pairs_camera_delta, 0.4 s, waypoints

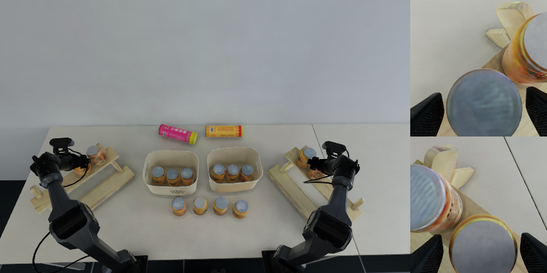R 504 131 977, 14 13 98, 94 28 -18, 74. L -548 111 971, -8 11 99, 99 -8 9, 74. Camera 1085, 1 -57 -82

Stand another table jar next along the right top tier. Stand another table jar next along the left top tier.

R: position x=-12 y=-14 z=-46 rotation rx=-0.3 ry=-0.6 rz=-0.8 grip=-1 | L: position x=+25 y=-11 z=-52 rotation rx=+0.4 ry=+1.2 rz=+1.3 grip=-1
